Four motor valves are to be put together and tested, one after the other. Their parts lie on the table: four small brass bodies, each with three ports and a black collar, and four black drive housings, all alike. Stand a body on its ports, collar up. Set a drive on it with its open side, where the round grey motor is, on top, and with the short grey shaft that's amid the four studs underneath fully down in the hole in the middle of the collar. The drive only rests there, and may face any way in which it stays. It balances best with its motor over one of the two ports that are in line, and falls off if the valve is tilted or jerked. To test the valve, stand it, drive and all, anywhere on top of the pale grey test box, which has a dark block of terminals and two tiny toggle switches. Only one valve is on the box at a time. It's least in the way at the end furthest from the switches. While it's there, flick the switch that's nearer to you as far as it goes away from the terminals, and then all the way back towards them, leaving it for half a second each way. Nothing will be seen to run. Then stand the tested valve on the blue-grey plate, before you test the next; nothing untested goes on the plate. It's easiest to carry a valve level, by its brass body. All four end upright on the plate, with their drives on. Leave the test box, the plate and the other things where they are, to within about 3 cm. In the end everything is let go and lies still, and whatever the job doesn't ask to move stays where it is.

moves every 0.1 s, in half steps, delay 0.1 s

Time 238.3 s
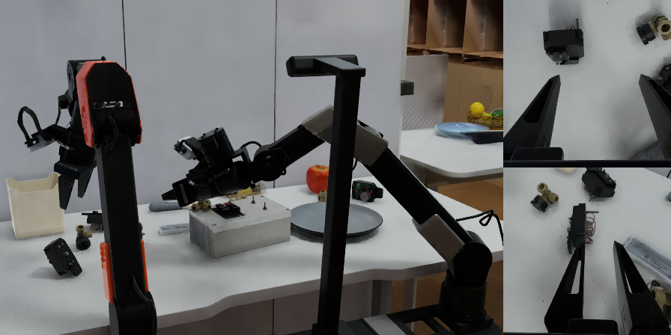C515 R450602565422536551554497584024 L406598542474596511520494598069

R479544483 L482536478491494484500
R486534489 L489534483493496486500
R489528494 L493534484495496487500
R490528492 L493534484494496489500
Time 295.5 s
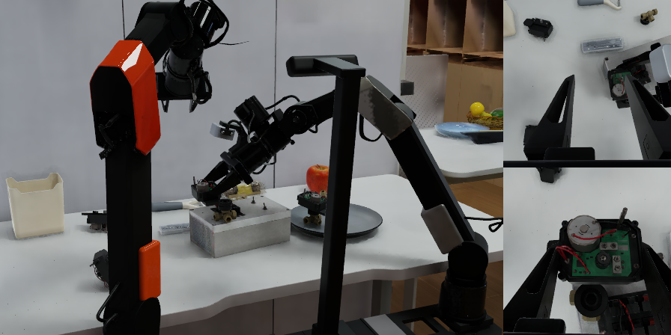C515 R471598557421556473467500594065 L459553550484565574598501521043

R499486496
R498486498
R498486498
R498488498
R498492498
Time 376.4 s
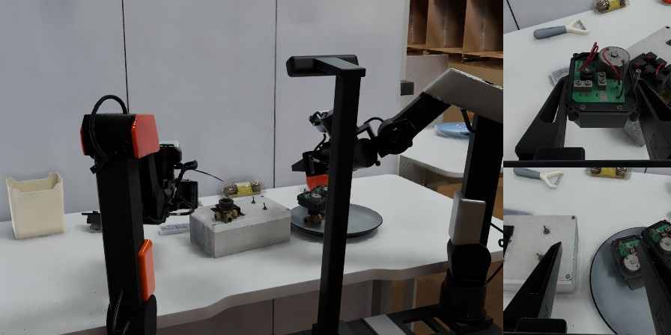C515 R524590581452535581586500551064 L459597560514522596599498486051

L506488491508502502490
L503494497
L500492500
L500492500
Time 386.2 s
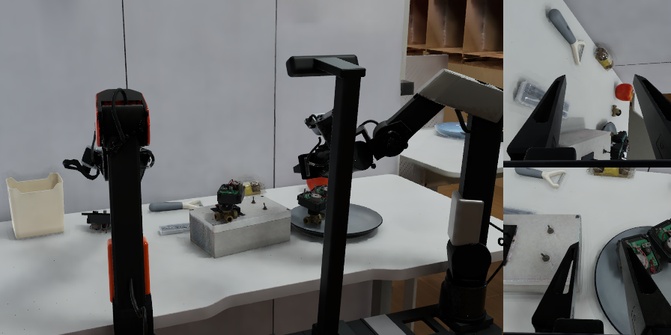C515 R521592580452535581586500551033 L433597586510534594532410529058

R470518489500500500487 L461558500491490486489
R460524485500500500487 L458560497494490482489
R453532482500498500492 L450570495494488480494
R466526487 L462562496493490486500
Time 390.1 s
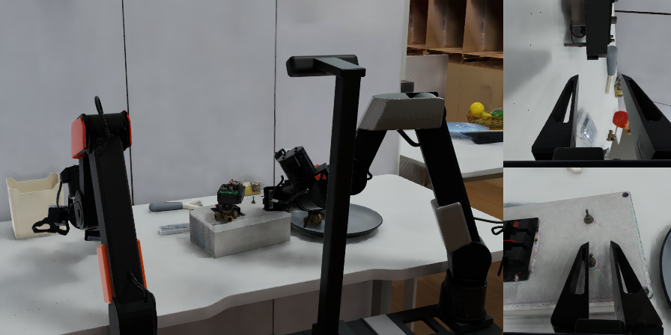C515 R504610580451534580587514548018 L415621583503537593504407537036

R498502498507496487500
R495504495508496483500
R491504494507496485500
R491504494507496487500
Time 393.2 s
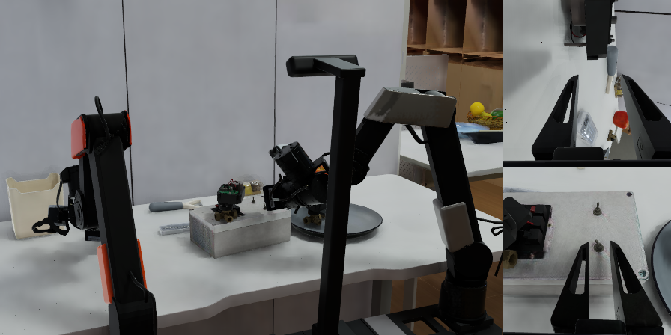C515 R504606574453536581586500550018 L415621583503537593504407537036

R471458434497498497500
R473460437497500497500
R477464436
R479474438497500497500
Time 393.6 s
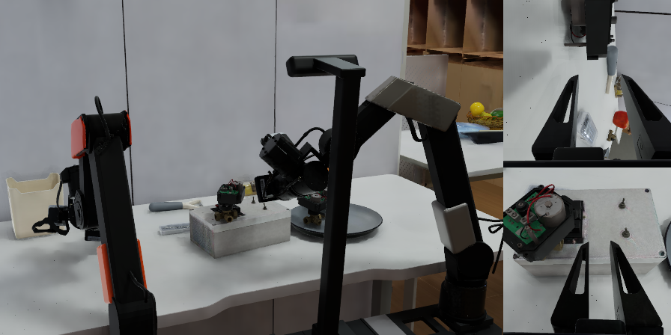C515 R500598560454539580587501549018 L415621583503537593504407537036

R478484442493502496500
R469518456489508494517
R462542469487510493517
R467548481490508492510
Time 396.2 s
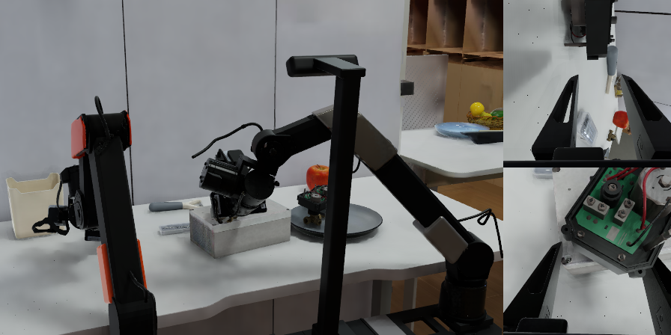C515 R482609558470553579593500536063 L415621583503537593504407537036

R498504510
R498504508
R498506510
R497508514
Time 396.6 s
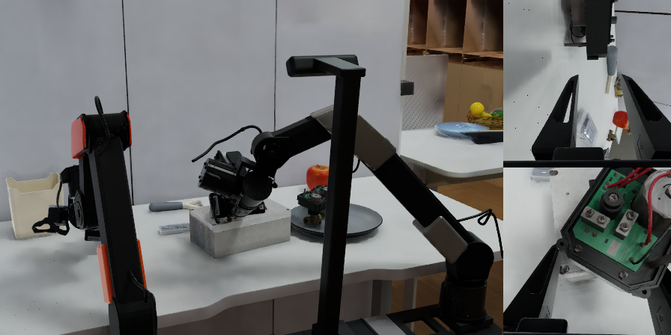C515 R482610560470553579593500536063 L415621583503537593504407537036

R497506512
R499504506500500500488
R500502502500500500488
R502502500500500500492
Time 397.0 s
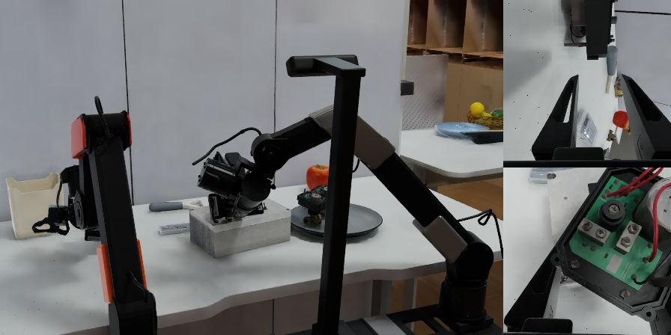C515 R481611562470553579593500536059 L415621583503537593504407537036

R502500500
hold
hold
hold
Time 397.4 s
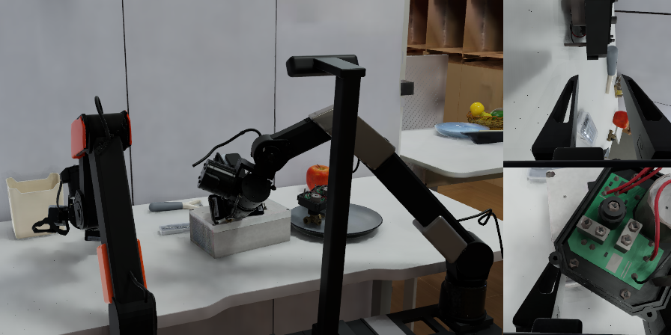C515 R481612562470553579593500536051 L415621583503537593504407537036

R500498500500500500482
R500498500500500500482
R500500500500500500487
R500500500500500500487
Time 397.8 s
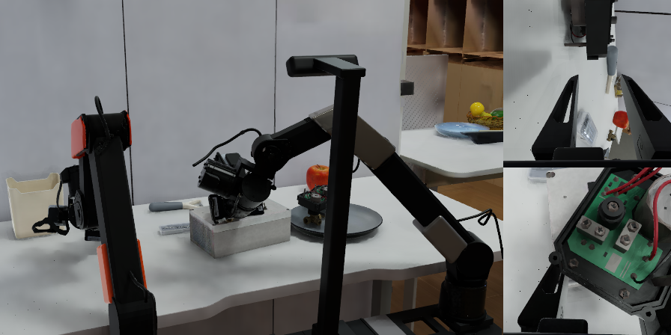C515 R481612562470553579593500536047 L415621583503537593504407537036

R500500500500500500487
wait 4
R500492502
R499484504
R503474507
R504464509
R513458515
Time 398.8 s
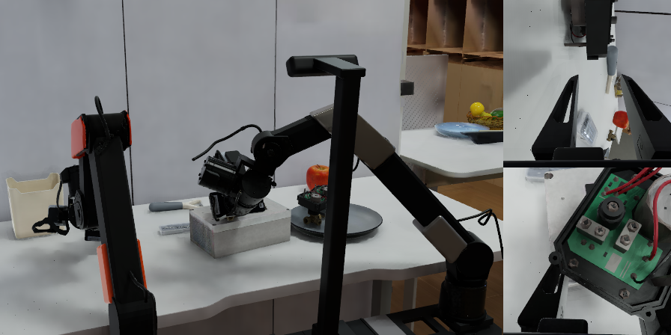C515 R482610562471555578593498536047 L415621583503537593504407537036

R520450523501498504490
R532452531501496504490
R543454540501496506490
R552462544501496504490
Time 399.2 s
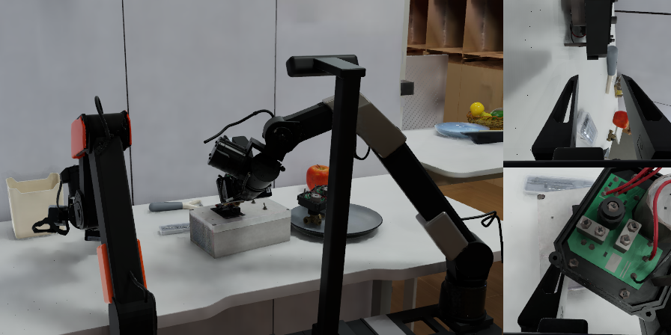C515 R486603567468555577592498539047 L415621583503537593504407537036

R555468547501496504490
R557474547501494504490
R561478548501494504490
R565480549501494504490
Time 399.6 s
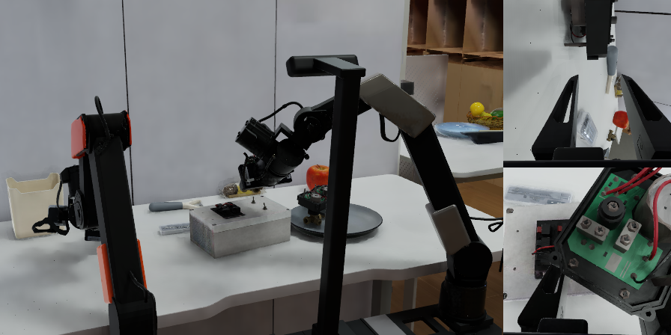C515 R496599575464555576590498544047 L415621583503537593504407537036

R566482547501492504490
R548484533501496506490
R549486529501496506490
R555490530501490504490
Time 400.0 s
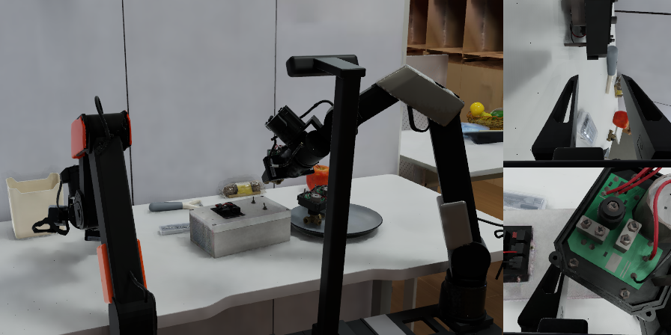C515 R507598583460555573587499549047 L415621583503537593504407537036

R555488530501494504490
R559490529503494507490
R561498521503490505490
R559498519501494504490
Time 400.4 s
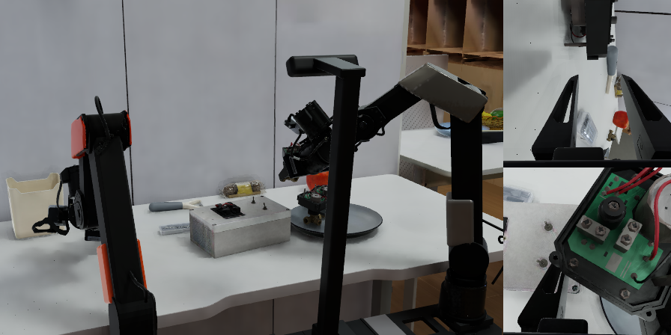C515 R518598587454555570583499556047 L415621583503537593504407537036

R559500521501494504490
R560502523503490507490
R558502523503494505490
R560504527501494504490
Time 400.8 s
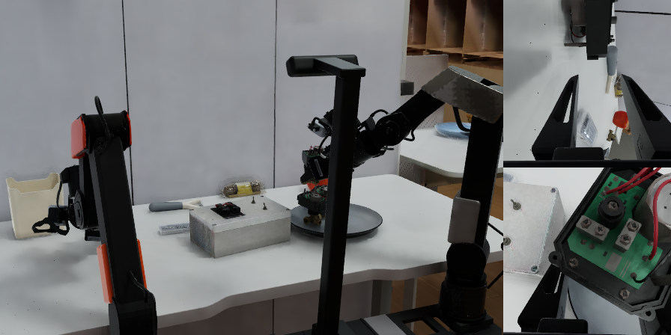C515 R528600590449555566579499561047 L415621583503537593504407537036

R559504529503490505490
R547500527503496505490
R545500526503498505490
R545504526503490505490
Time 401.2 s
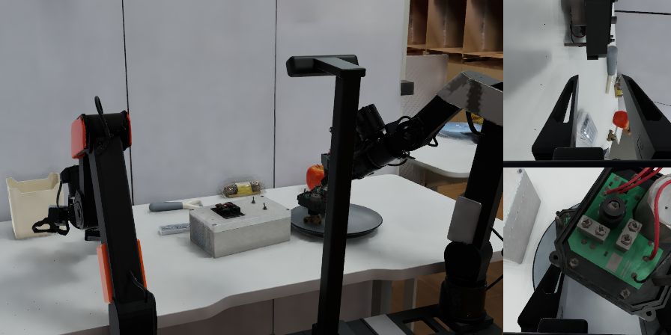C515 R540603595445556562575500567047 L415621583503537593504407537036

R562516536503494505490
R562524536503494505490
R554538534503494503490
R545546530502496502490
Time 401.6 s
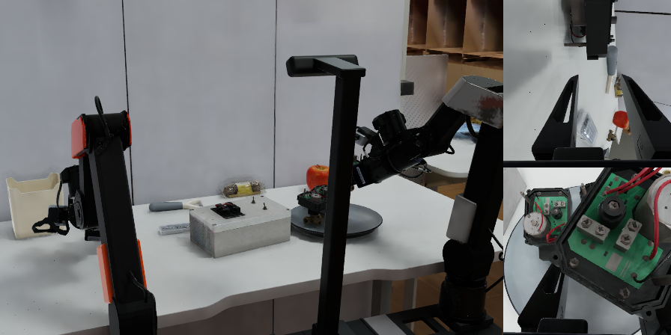C515 R550608599439554557569500573047 L415621583503537593504407537036

R528538520
R519532514502498500490
R510526512506496501490
R510528510
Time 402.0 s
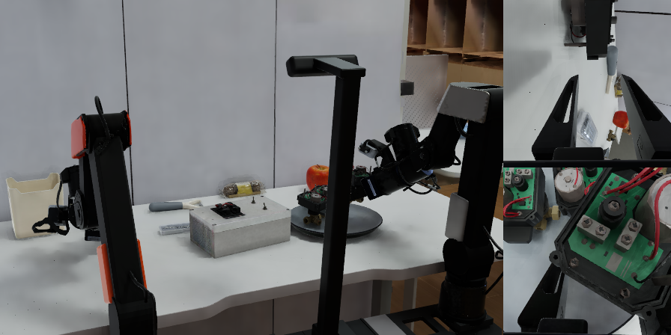C515 R555615602437554556567501574047 L415621583503537593504407537036

R507526506
R503516507
R501512506
R501510506
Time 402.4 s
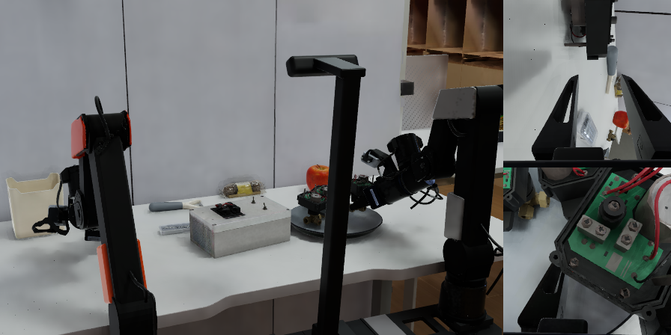C515 R557621603438555556567501574047 L415621583503537593504407537036

R499506504
R499506504
R499506506
R499508506
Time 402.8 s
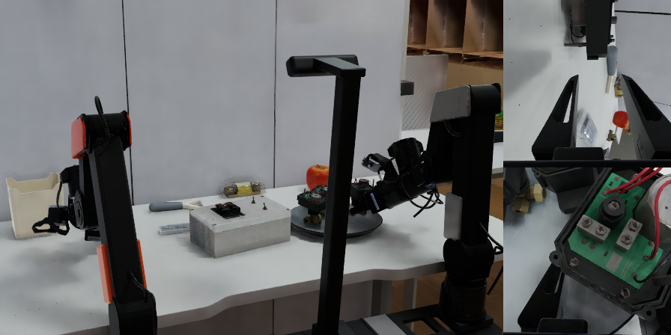C515 R557624603437555556567501574047 L415621583503537593504407537036

R499502504
R497496503
R497492505
R497492505
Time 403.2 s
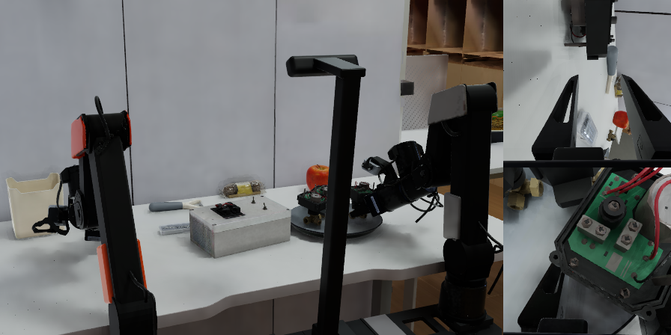C515 R558626603438555556567501574047 L415621583503537593504407537036

R497492505
R497492505
R497494503
R497496503
hold
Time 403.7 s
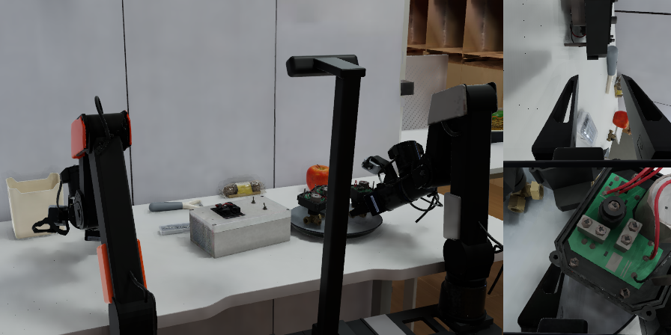C515 R557625604437554556567500574047 L415621583503537593504407537036

hold
hold
hold
R500504500501498494508
R500508500504498491500
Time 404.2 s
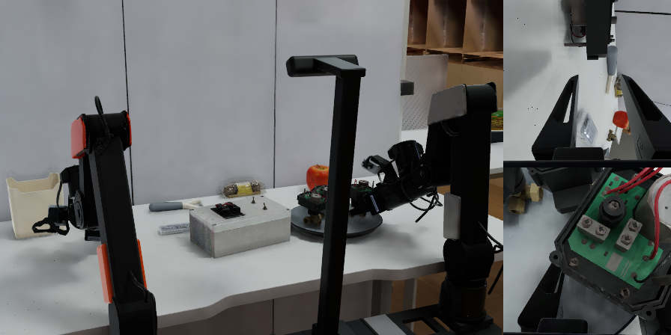C515 R557625604437554556566499575047 L415621583503537593504407537036

R500510498503500488500
R499510496503500488500
R499510496502500492500
R498506498
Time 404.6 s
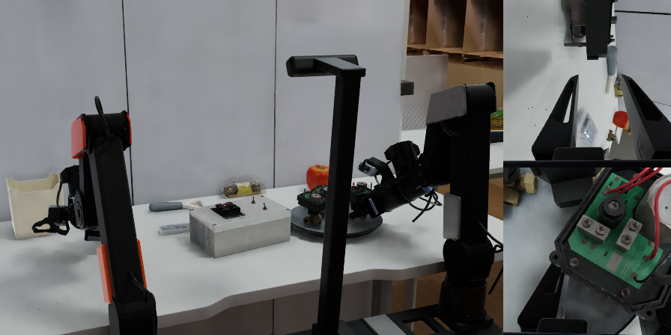C515 R557626604441557557566493575047 L415621583503537593504407537036

R500506498
R501510496
R500508498
R500510498
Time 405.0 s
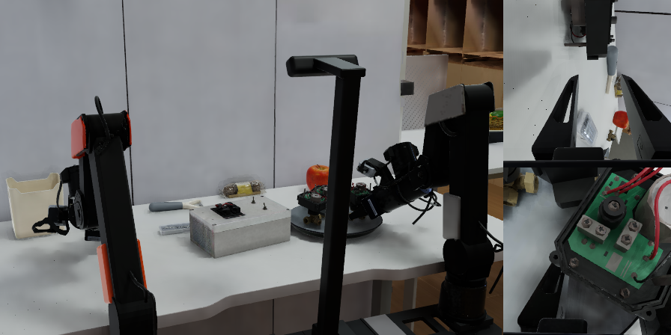C515 R557627604441556558566492575047 L415621583503537593504407537036

R502510498
R503510497
R503508497498500500514
R503504497498500500511
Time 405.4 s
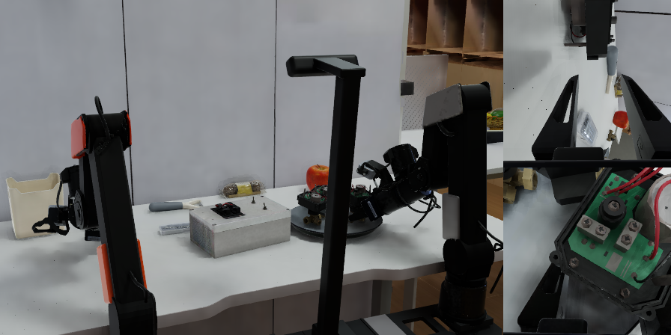C515 R557628605441556558566492575049 L415621583503537593504407537036

R503508495496500499506
R503510495
R503510495
R503508495
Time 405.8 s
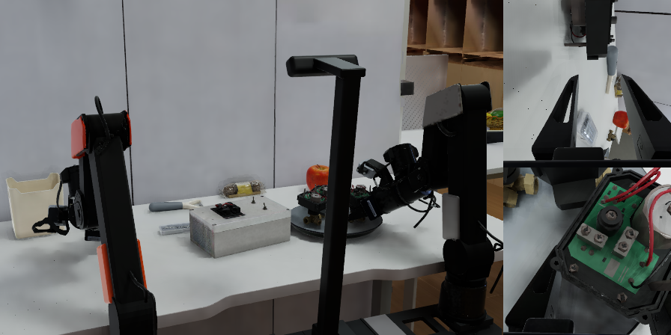C515 R556627605440555558565492575058 L415621583503537593504407537036

R503506497
R502504498
hold
hold
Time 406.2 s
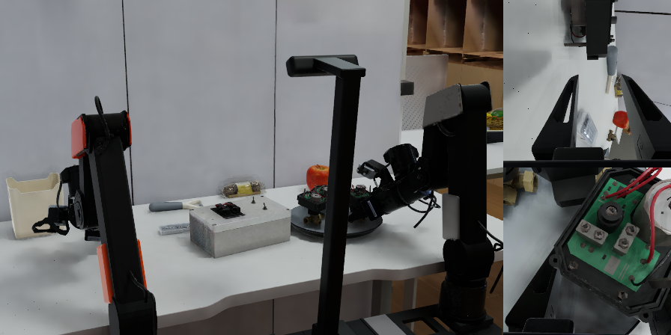C515 R557628605440556558566492575058 L415621583503537593504407537036

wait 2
R516486485
R531472472
R538448465504502499500
R540440468
R527426481507502497500
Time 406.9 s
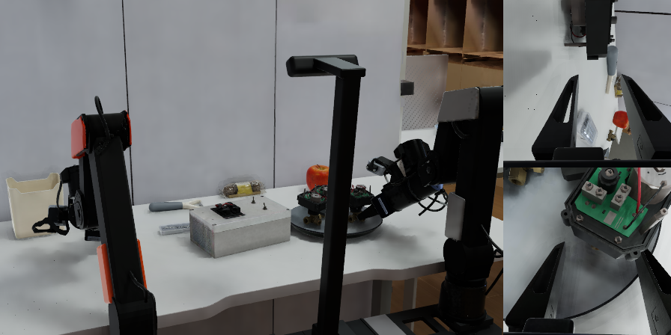C515 R563623598442558556566493575058 L415621583503537593504407537036

R517418496509504496500
R509410496510504494500
R508408490508504491500
R496420491502506490500
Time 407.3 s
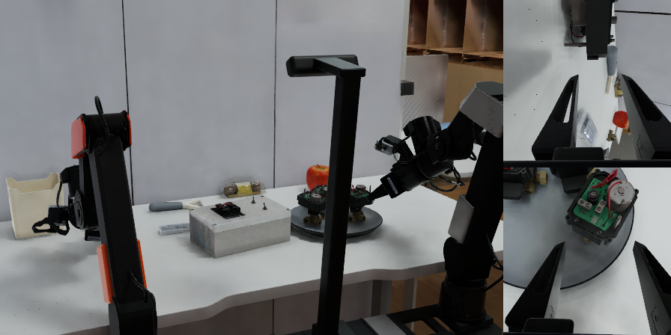C515 R567610596446560559567488573058 L415621583503537593504407537036

R482434498496510489500
R460460522491510494500
R447478546490508498500
R445496558486508499500
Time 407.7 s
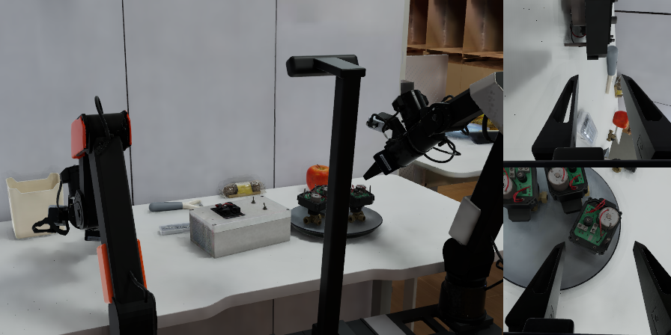C515 R563599598454564562573487568058 L415621583503537593504407537036

R464500535492502498500
R470498543494504501500
R470496555494508501500
R462498572494510501500
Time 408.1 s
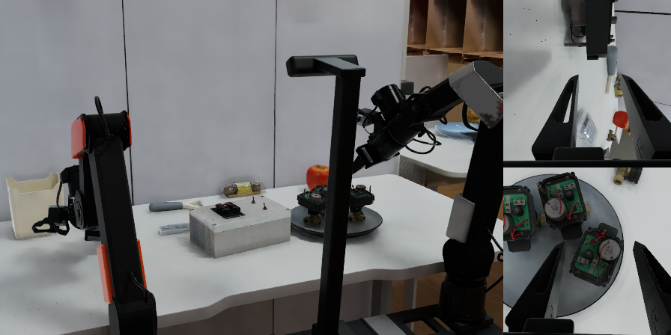C515 R557599606457569559575491565058 L415621583503537593504407537036

R468512571493512496500
R472524572493514494500
R475530570491516492500
R482520543495510495500
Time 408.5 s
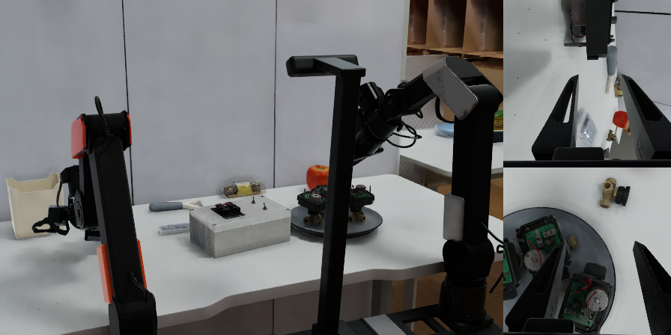C515 R551602620465572559581492558058 L415621583503537593504407537036

R483524539497510493500
R486532548496514491500
R482542555494514489500
R486534538496508491500
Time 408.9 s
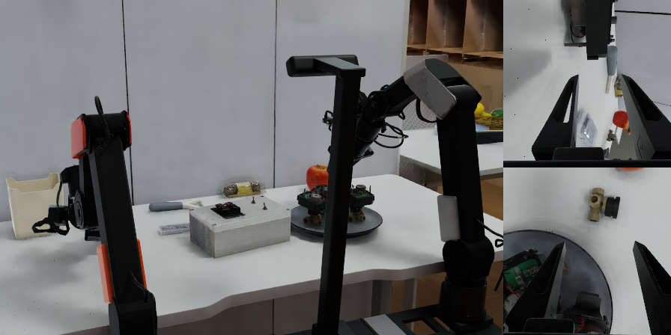C515 R549607629475576560586489550058 L415621583503537593504407537036

R488526528497508493500
R490522527499508494500
R490524527499506494500
R491524521497506493500
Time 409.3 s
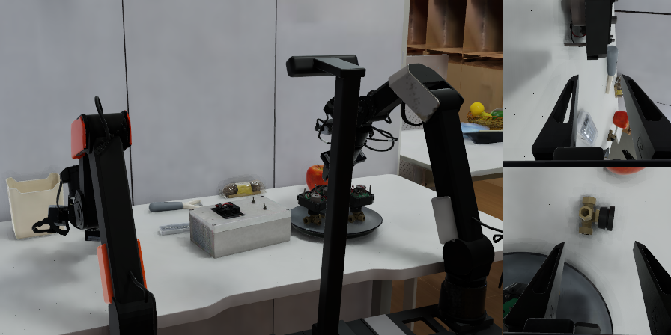C515 R548613635482578560588486545058 L415621583503537593504407537036

R494518517499506496500
R493512513
R494510511500502498500
R493510513501504496500
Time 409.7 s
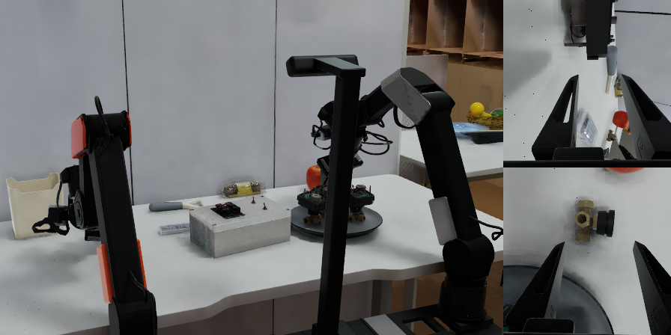C515 R548617638487580559589484542058 L415621583503537593504407537036

R493510513
R494512511498502498500
R496506507
R497502505
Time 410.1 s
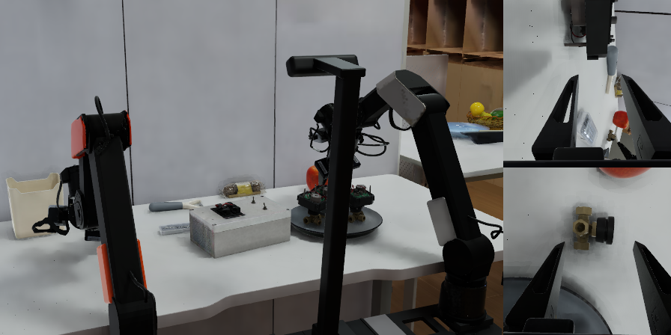C515 R547619640489580559590482541058 L415621583503537593504407537036

hold
hold
R496514509503500503500
R495526515
R495534513502500502500
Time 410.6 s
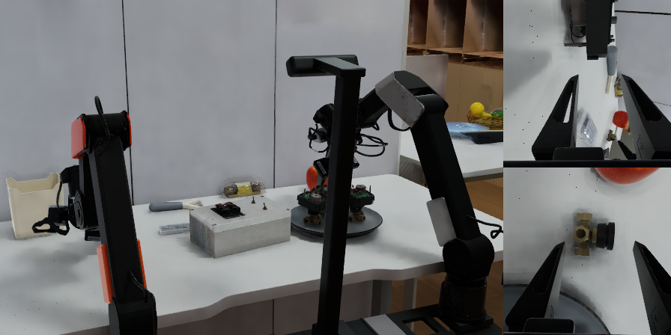C515 R546619641489579560590482540058 L415621583503537593504407537036

R498530510502498502500
R498516508
R501512506
R498512508
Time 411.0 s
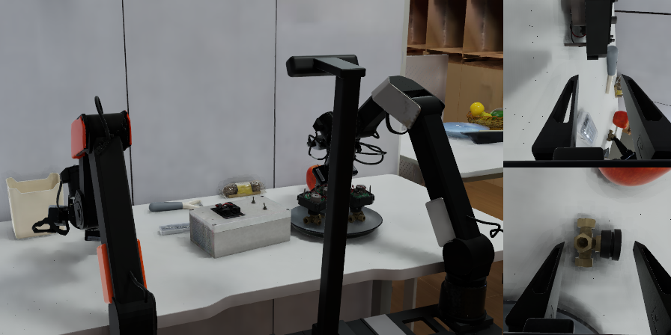C515 R546624643487578561590483540058 L415621583503537593504407537036

R498516510
R498516510
R498516510
R498510508
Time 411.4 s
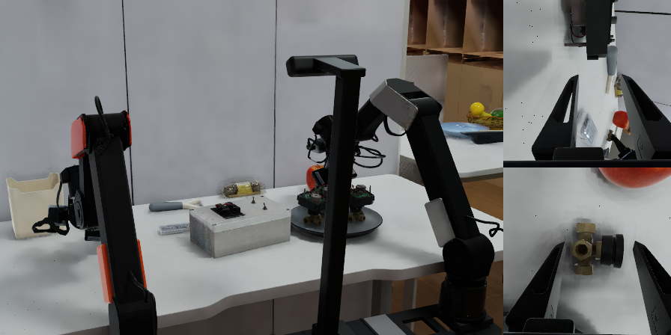C515 R545627645488578561590483541058 L415621583503537593504407537036

R499506506500500502493
R498502502500500502493
R498500502502500500495
hold
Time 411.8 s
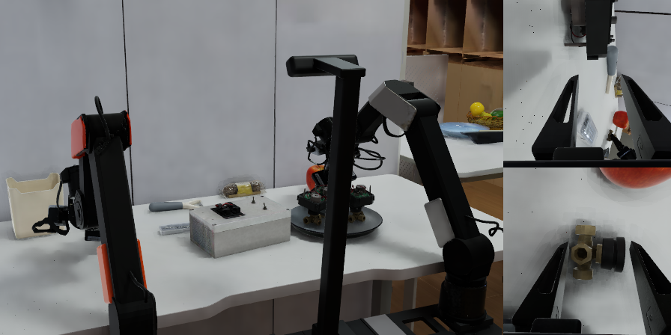C515 R545628645487579561590483541051 L415621583503537593504407537036

hold
hold
R500500500500500500464
R500500500500500500464
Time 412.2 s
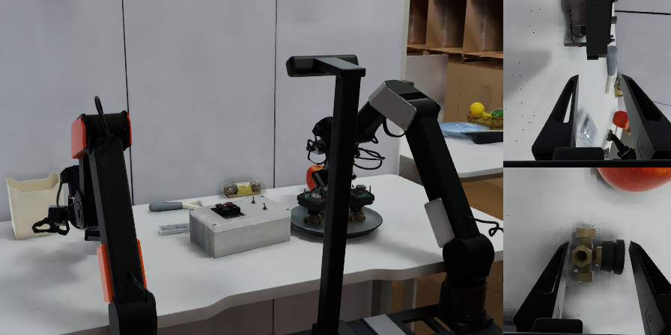C515 R545627646487578561590483540051 L415621583503537593504407537036

R500500500500500500473
R500500500500500500473
R500500500500500500473
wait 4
R511480498500498500490
R519462496498496500490
R545456489498494500490
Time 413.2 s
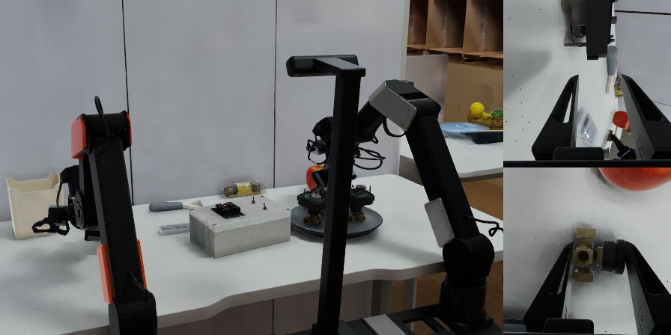C515 R546627645487579560589483542042 L415621583503537593504407537036

R561452491502492500490
R564458489502494500490
R566474479502492500490
R566482471502490502490
